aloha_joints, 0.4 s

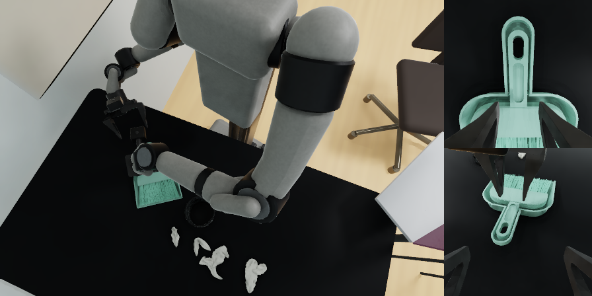R joints 60 16 45 -127 8 -14 -88, 240 -253 93, 45 75 -48, 86 -52 -1, 89. L joints -39 8 -90 -90 -21 32 -56, 295 -144 63, -19 -20 -96, -72 70 0, 37. Torso joints 709. Base. Camera 363 185 868, -28 -18 -94, -55 84 0
[-0.680, 0.131, -1.564, -1.565, -0.369, 0.564, -0.976, 0.41, 1.039, 0.286, 0.787, -2.215, 0.139, -0.248, -1.538, 0.99, 0.709, 0.000, 0.000, 0.000]

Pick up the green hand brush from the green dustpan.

[-0.662, 0.118, -1.569, -1.536, -0.379, 0.569, -0.967, 0.42, 1.039, 0.286, 0.787, -2.215, 0.139, -0.248, -1.538, 0.99, 0.709, 0.000, 0.000, 0.000]
